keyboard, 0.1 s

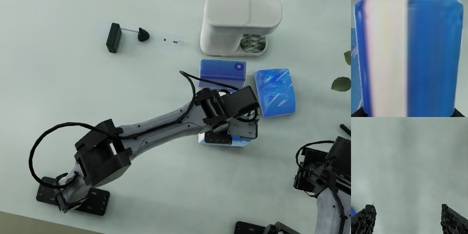R 351 1004 87, 2 96 27, -24 26 -94, 63. L 127 979 181, 22 98 -3, -9 -1 -100, 49. Camera 1072, 0 98 22, 100 0 0

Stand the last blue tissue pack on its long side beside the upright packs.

R> x1 L> f5 x40
